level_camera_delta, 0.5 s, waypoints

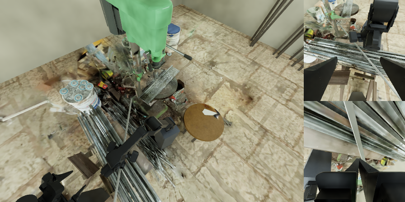R -177 862 150, -8 89 46, -91 -25 33, 0. L -331 654 -23, 44 64 62, 80 3 -60, 86. Camera 896, 0 86 51, 100 0 0

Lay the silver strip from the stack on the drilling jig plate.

R489504472495487492530 L500500500500500500500
